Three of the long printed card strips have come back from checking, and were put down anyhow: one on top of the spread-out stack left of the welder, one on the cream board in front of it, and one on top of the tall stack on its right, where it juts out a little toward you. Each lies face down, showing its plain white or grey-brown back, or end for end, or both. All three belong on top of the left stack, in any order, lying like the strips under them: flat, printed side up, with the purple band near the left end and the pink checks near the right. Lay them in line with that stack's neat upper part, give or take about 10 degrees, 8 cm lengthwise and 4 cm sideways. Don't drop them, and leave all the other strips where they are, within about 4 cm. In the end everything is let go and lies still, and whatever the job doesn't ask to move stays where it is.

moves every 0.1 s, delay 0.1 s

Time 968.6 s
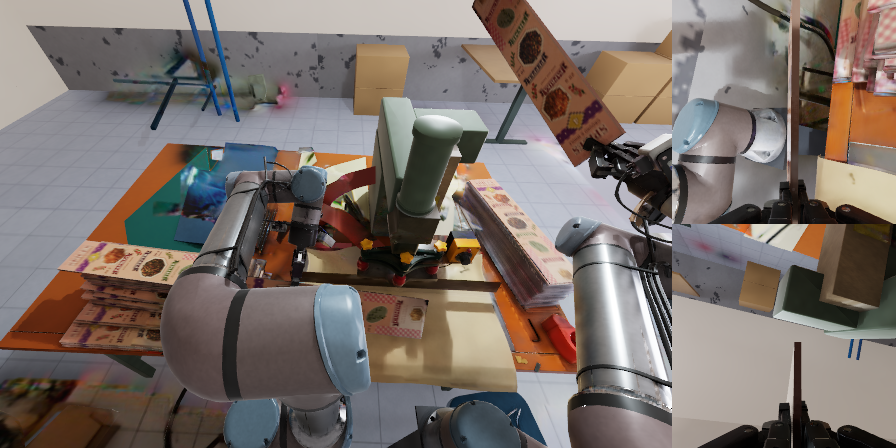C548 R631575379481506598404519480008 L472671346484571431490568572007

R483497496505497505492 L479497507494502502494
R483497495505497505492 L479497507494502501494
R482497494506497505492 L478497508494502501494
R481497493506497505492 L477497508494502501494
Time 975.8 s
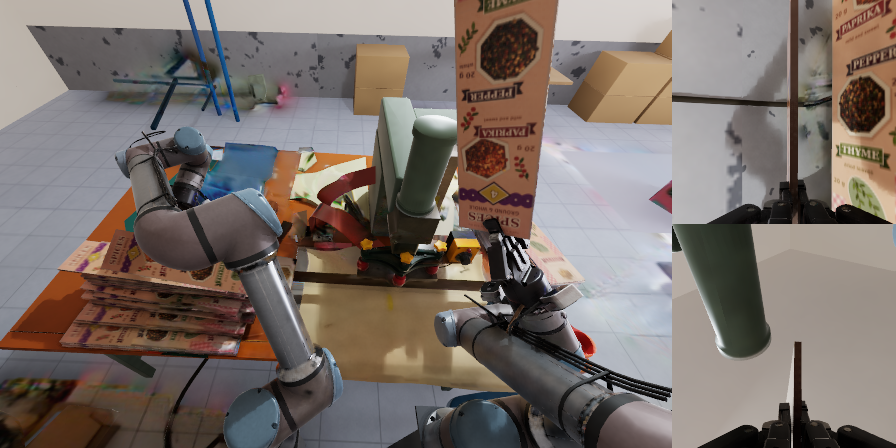C548 R570591338448433554432494427008 L377663377484544412506590543007

R484512497497495497492 L477502510
R488509498498496498492 L482502508
R487509498498497497492 L481502508501500499494
R487509499497497497492 L481503508
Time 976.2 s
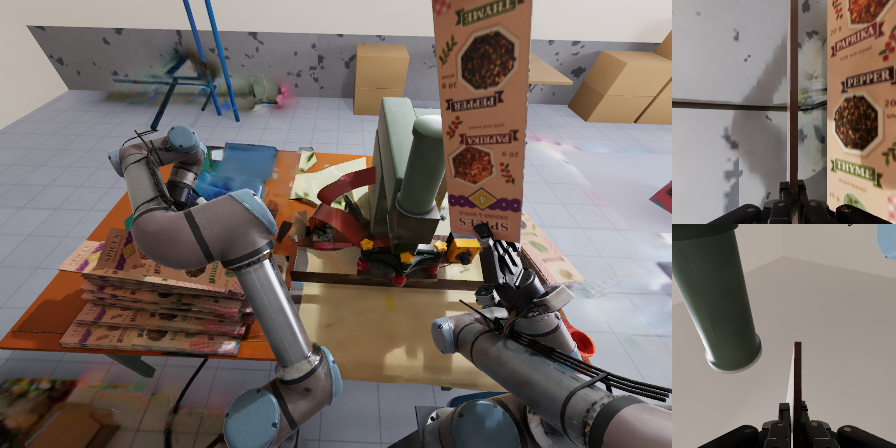C548 R567594337445435553434494425008 L372663379484545412507589545007

R485511500497496497492 L479503508501500499494
R485511501496496497492 L478503509502500499494
R484512501496496497492 L477503509
R483512501496495496492 L477503509502499499494
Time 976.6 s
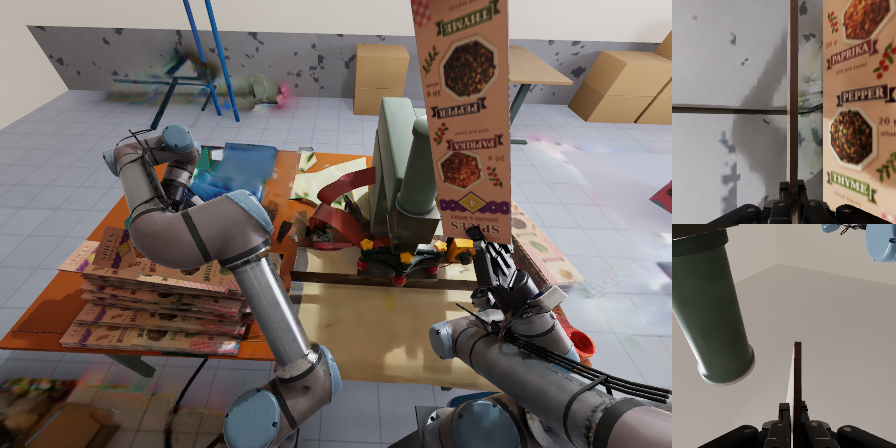C548 R563596337442438553436494423008 L367664381485546413507589546007

R483512501496495496492 L476504509
R483512501496495496492 L476504509502499499494
R487509501497497497492 L482503507
R487509501497497497492 L482503506
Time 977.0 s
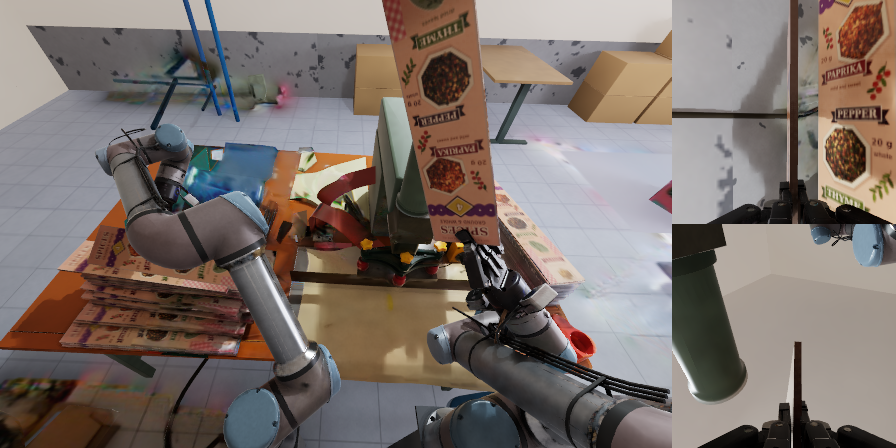C548 R559599337438442553439493421008 L361664383486548413507588547007

R488508502497497498492 L483503506502500499494
R488508502497497498492 L482503505
R488508503496497498492 L482503505
R489508503496497497492 L483504505
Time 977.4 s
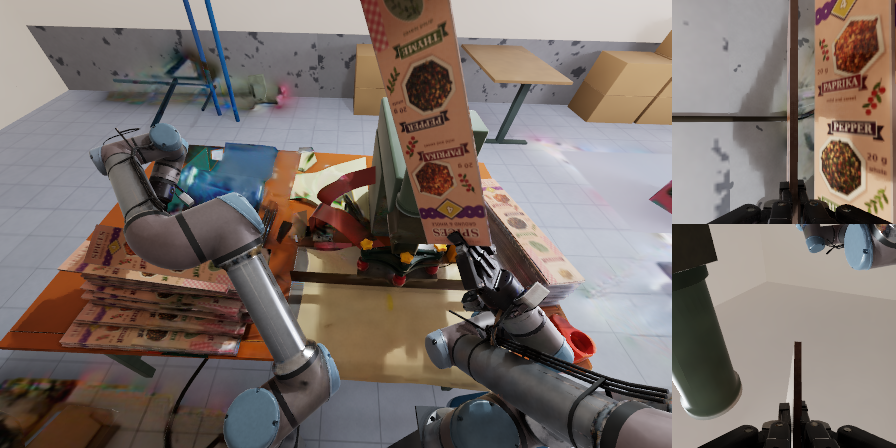C548 R556601338436444552441492419008 L357665384486549414508587549007

R490507502497497497492 L484504505502500500494
R491507502497498498492 L485503504
R491506501498498498492 L486503504
R492506502498498498492 L487503504
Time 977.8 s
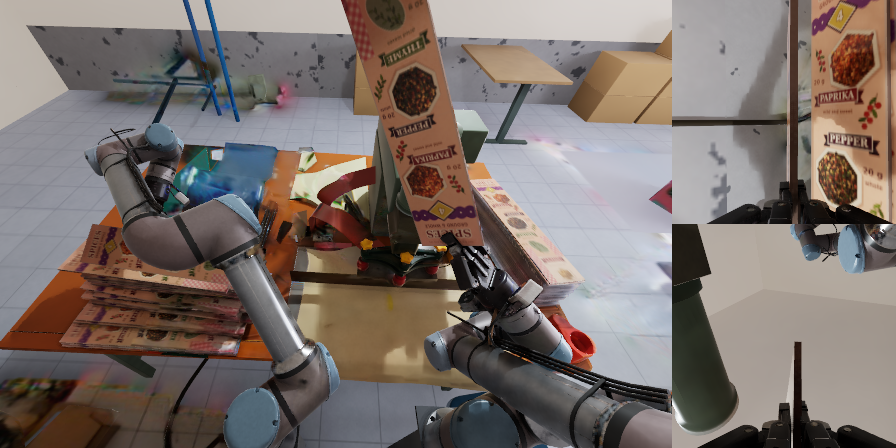C548 R554603338433447552443491418008 L354665385486550415508586550007

R493505501498498498492 L489503504
R494504501498498498492 L490502503
R494504501 L491502502501500499494
R494504501 L492502502
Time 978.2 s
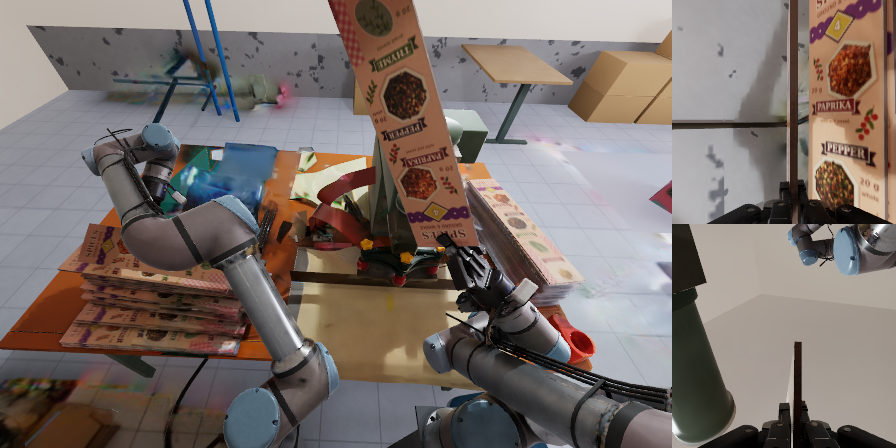C548 R552604339432449552444491418008 L351666386486551415508586551007

R495503501499499499492 L493502502
R496503501 L493502502
R496503501499499499492 L494502502
R497503501 L495502502
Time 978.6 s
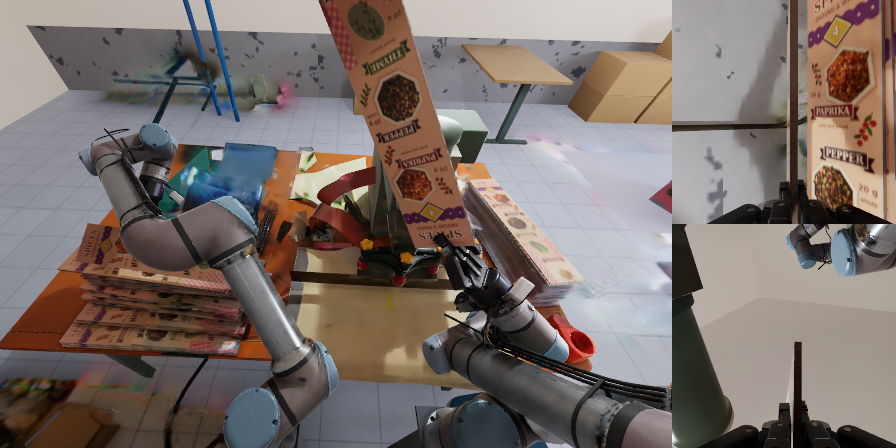C548 R551604339431450552445490417008 L349666387487552416508585551007

R497503501 L495502501
R497503500499499499492 L495502501
R497502500 L496502501
R497502500 L496502501
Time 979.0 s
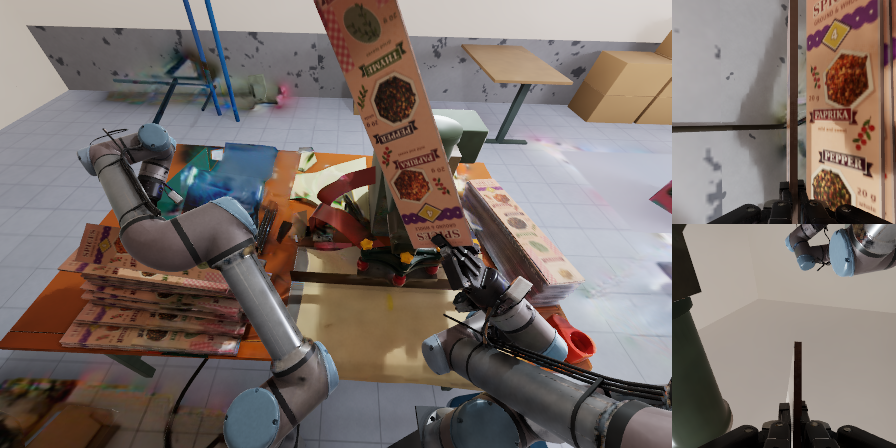C548 R550605339430451552446490417008 L348666387487552416508585551007

R497502500498499499492 L496502501501500500494
R497502500 L495501501
R498502501 L495501501
R498502501 L495501501
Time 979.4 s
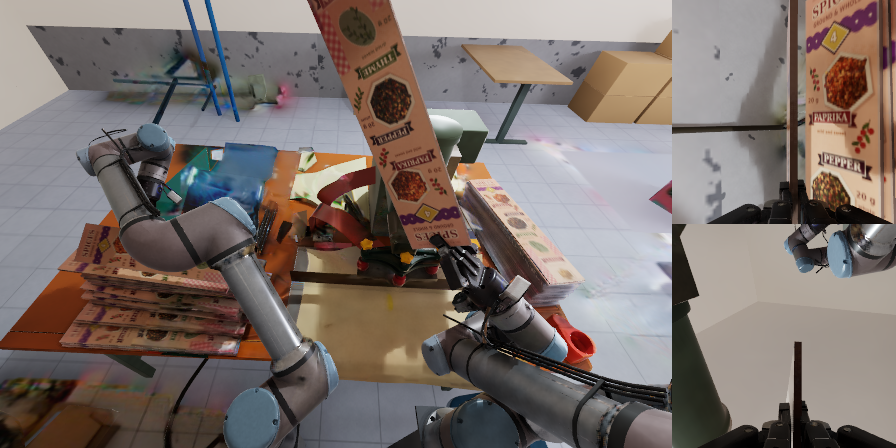C548 R549605340429452552446489416008 L347666387487552416508585552007

R498503501 L495502501
R498502501 L496502501
R498502500 L497502501
R499502500 L498502501
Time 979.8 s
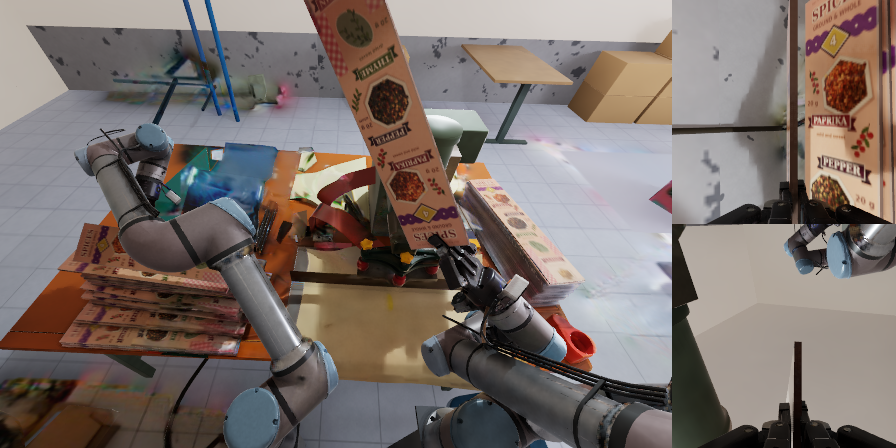C548 R549606340429452552446489416008 L346666387487553416508585552007

hold
hold
hold
hold
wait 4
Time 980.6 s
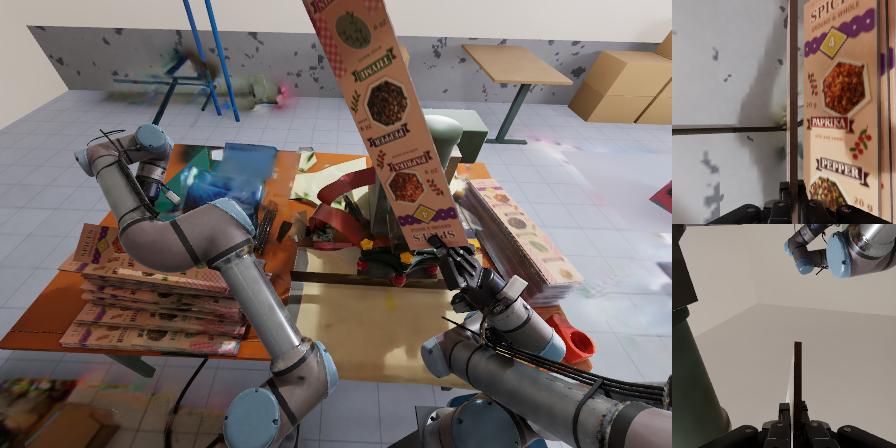C548 R548606340429452552446489416008 L346667388487553416508585552007

R496502501498499499492 L500505499
R492504503497498498492 L500511498501499499494
R488506505496497497492 L500517497
R486507505495496497492 L500519497501498499494
R485508505495496497492 L501518498503498499494
R486507505495496497492 L501517500504498499494
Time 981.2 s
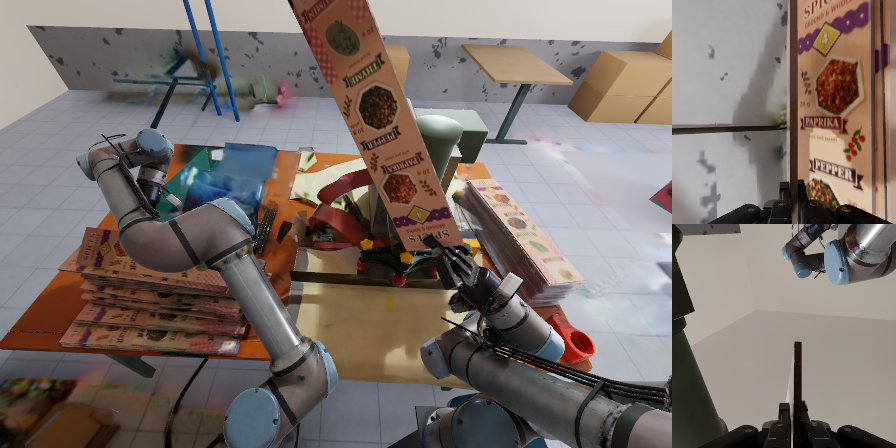C548 R546608341427456552448487416008 L345671387488553416509585552007

R486507506496497497492 L501516501506499499494
R486507506496497497492 L501515502507499499494
R486507506496497497492 L501515503507500499494
R485507506495497497492 L501515504508500499494
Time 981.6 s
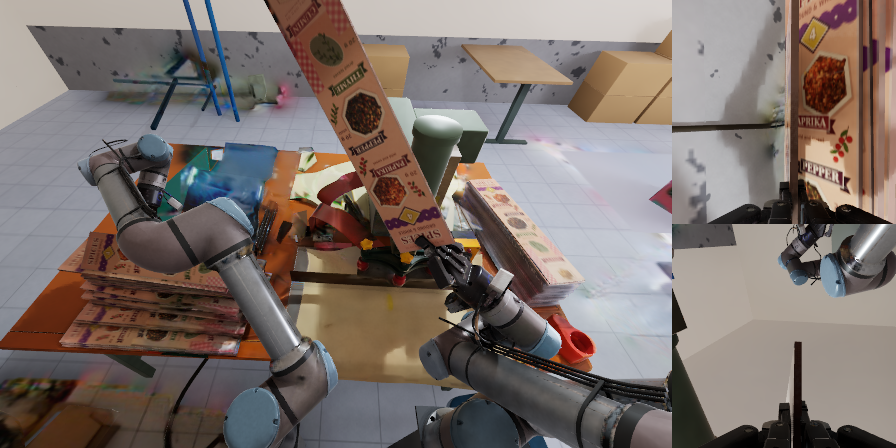C548 R543610342424459551450486415008 L346675387489556418509583556007

R485507507495497497492 L501515504508500499494
R485507507495497497492 L502516505508500499493
R485507507495497497492 L502517504508499498492
R485507507495497497492 L502517504508499498491
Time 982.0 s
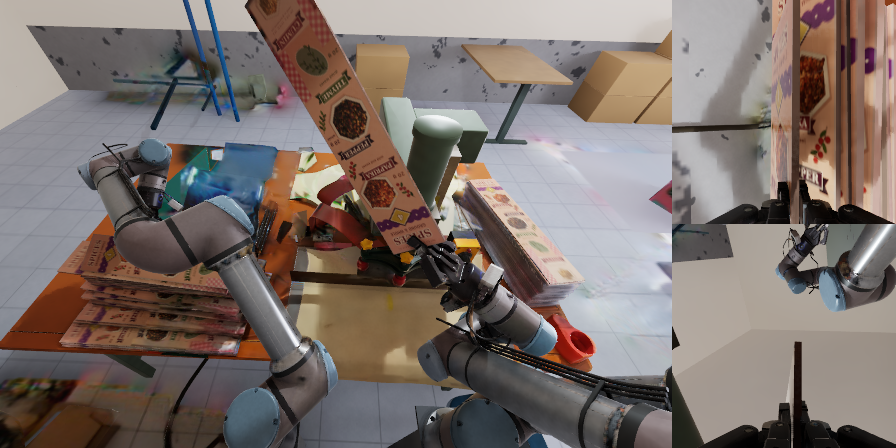C548 R539612343422464551451483414008 L346679388489561422510579561011

R485507507495497497492 L502516504508499498493
R485507507495497497492 L502516504507500498491
R488505505497498498492 L502512504506500499510
R492503503 L502508503504500499509
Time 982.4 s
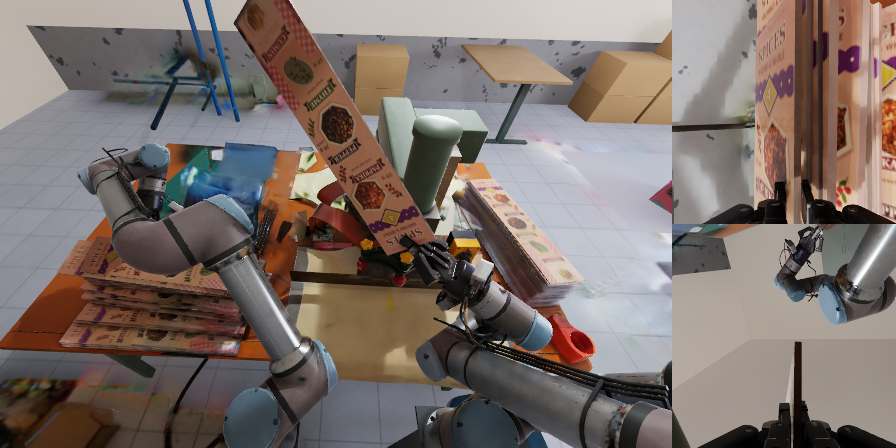C548 R535614345420468551453481414008 L346683389491566425510575565015

R495501502 L501505502503500500508
R497500501 L501502501502500500507
L501501500501500500505
hold
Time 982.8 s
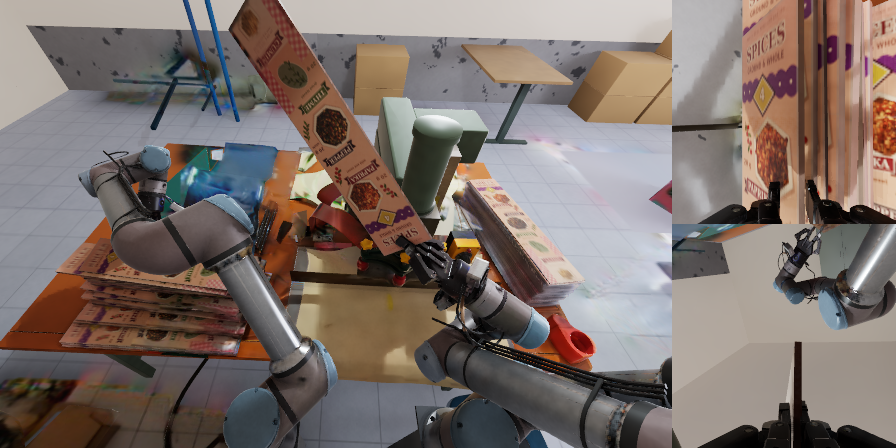C548 R534614345419469550454481414008 L346685389491568427511573567024

L501498500
hold
hold
hold
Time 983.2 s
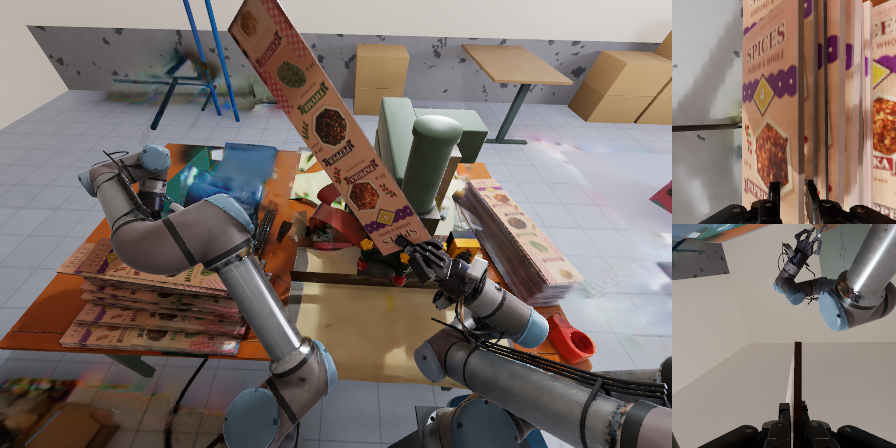C548 R534614346419469550454480414008 L346685389491568428511573567023

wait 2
R497502501498499500492 L500500500500500500504
R493505503497498499492
R491506504496498498492 L500500501500500500506
R489507505496498498492 L500500502500500500506
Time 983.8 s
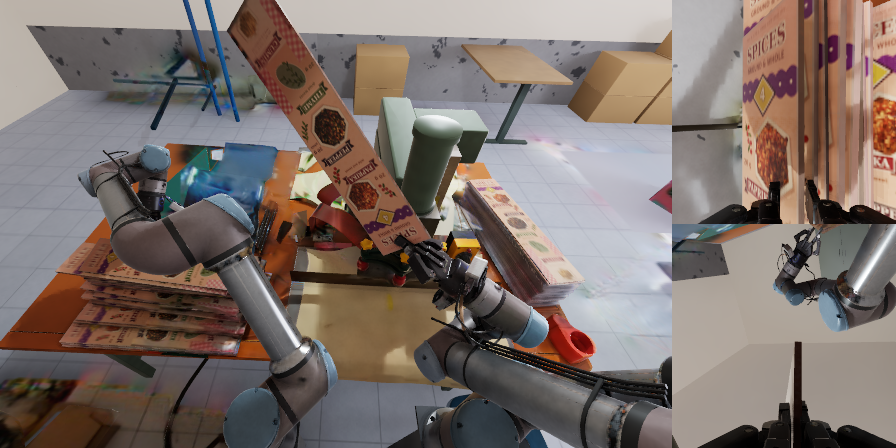C548 R533614346419470550454480414008 L346684389491568428511573567025

R490506505496498498492 L500500505
R491506504497498498492 L501501508
R491506504497498498492 L502502512
R489507504496498498492 L503503515
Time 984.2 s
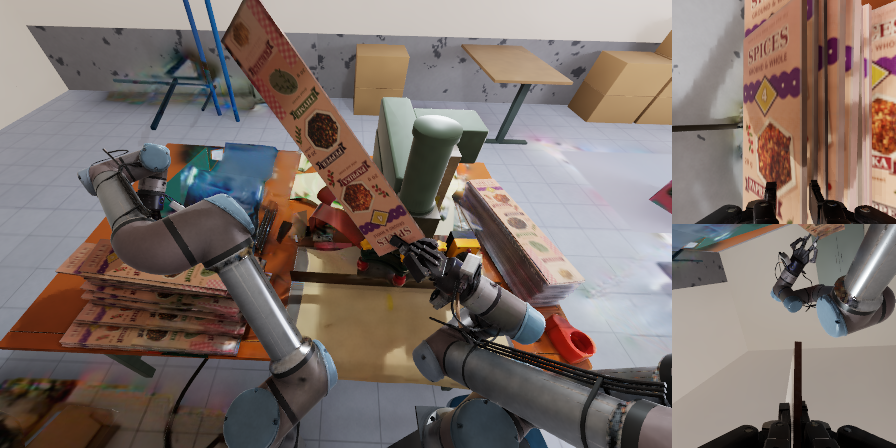C548 R531616347418473550455478413008 L346684390491568428511573568029

R487507505496498497492 L503502518
R486508506495498497492 L504503521
R489506505496498498492 L503503517
R490506504497498498492 L503502515
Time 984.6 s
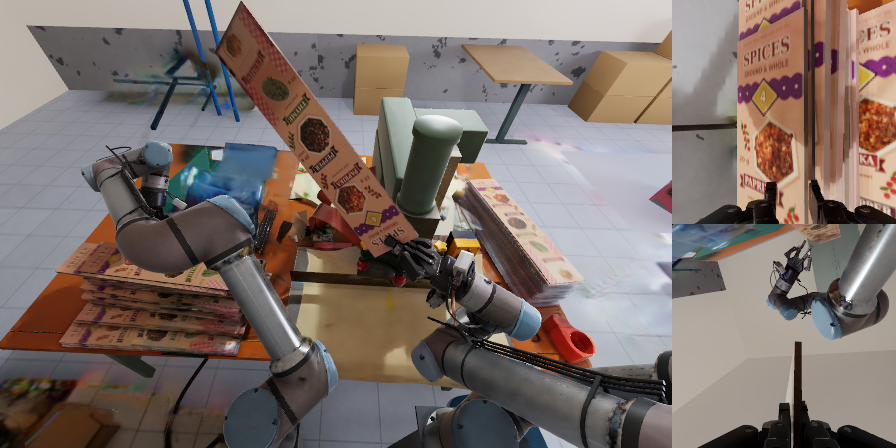C548 R528617348416476549456476413008 L347684394491568428511573568029

R490506504497498498492 L503502513
R489507504496498498492 L502497507500498498500
R488507505496498497492 L502492501501497496500
R489507504496498498492 L502491497501496496500
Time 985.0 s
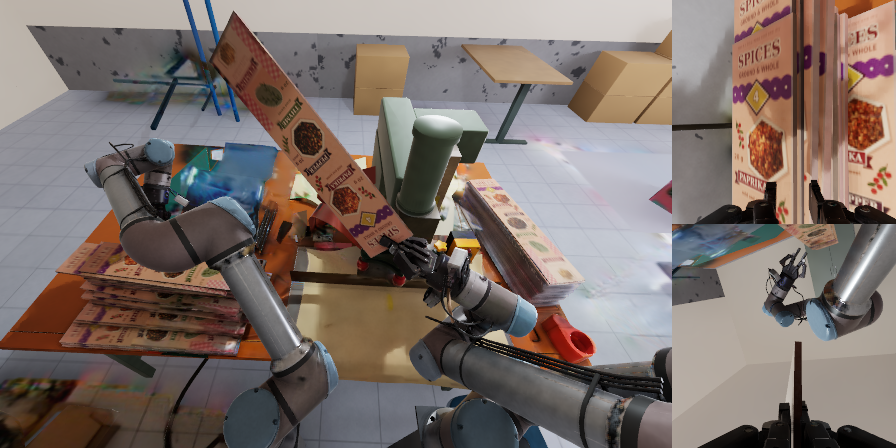C548 R526619349415479548457475413008 L347683397491569428511573568029

R490506504497499498492 L501491495501496496500
R490506504497499498492 L501490493502496495500
R489507504496499498492 L502488492502495495500
R487508505496498497492 L503485491502495494500
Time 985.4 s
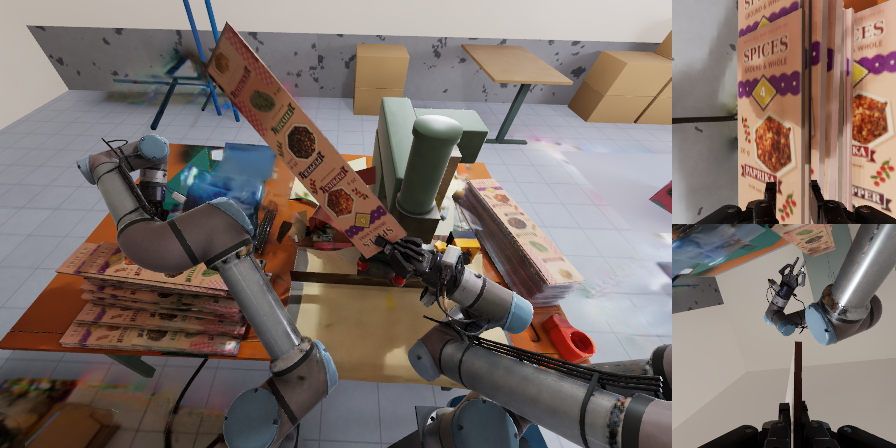C548 R523620350414482548458473414008 L348681396496570428511572569029

R486509505495498497492 L503482490503494494500
R488507504496498497492 L502485492502496495500
R488507504496498497492 L502484492503496495505
R488507504496498497492 L503484492503496496505
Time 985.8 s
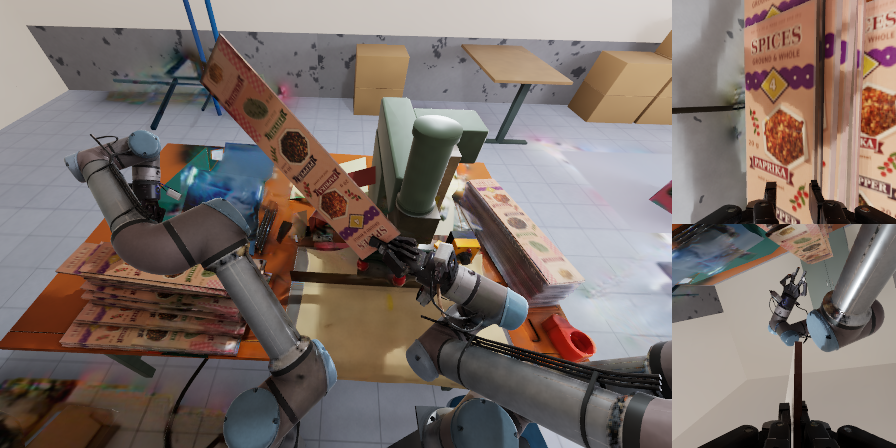C548 R520622350413485547458471414008 L349677394502571430511570571029

R487508504496498497492 L503482491503495495506
R486509504496498497492 L504480490503495495506
R489507504496499497492 L503483492503496496500
R488508504496499497492 L504482492503496496500
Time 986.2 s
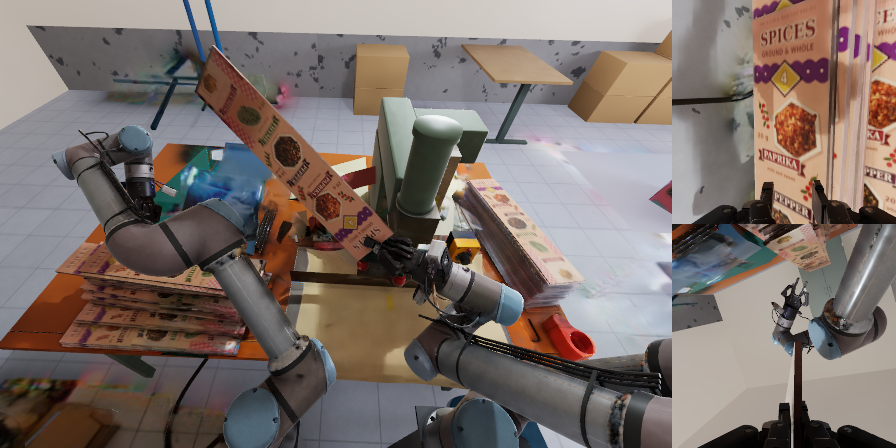C548 R517623351412489546459470414008 L350673392507573432511567573034

R487508504496498497492 L504482492503496495500
R490506503497499498492 L503485493503496496500
R489507503497498497492 L504483492503496496500
R488508503496498497492 L504482492504496496500
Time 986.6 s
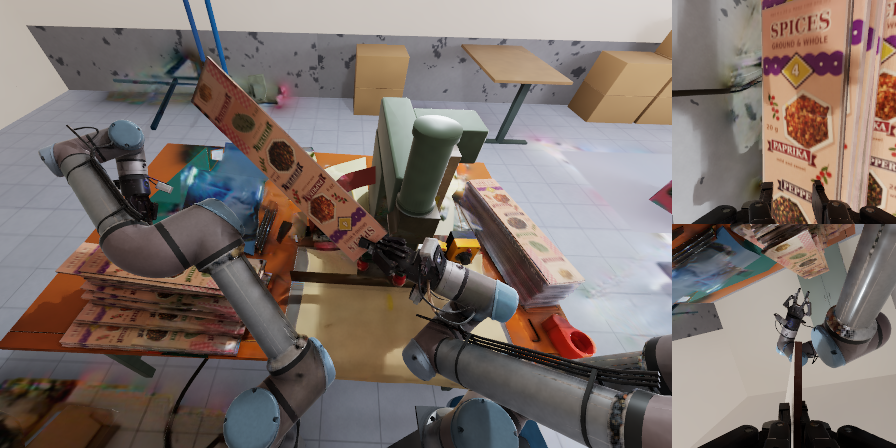C548 R514625352411492545459468415008 L351669391512574434511565575035

R489507503497499497492 L503485493503496497500
R488508503496498497492 L504483493503496496500
R487508503496498497492 L504482493504496496500
R487509503496498497492 L505481493504496496500
